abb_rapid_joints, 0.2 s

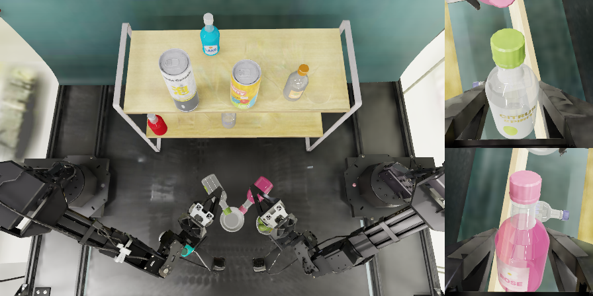R joints 36 11 33 94 -83 -142, -41 -73 204, 77 63 -14, 5 16 99, 37. L joints -32 18 22 -92 -80 148, -39 19 207, 78 -61 -15, -4 19 -98, 35. Camera -117 -4 894, 27 2 -96, 0 -100 -2
T_ROB_R: MoveAbsJ [36.5,10.7,32.8,94.1,-82.5,-141.6], vmax, fine, tool0;
T_ROB_R: g_MoveTo 36.9;
T_ROB_L: MoveAbsJ [-31.7,17.6,21.6,-92.1,-80.1,148.5], vmax, fine, tool0;
T_ROB_L: g_MoveTo 34.6;

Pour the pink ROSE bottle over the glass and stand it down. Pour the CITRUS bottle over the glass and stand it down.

T_ROB_R: MoveAbsJ [37.6,11.0,32.4,93.8,-81.9,-146.9], vmax, fine, tool0;
T_ROB_R: g_MoveTo 0.0;
T_ROB_L: MoveAbsJ [-31.8,17.6,22.7,-90.2,-79.2,151.9], vmax, fine, tool0;
T_ROB_L: g_MoveTo 0.0;
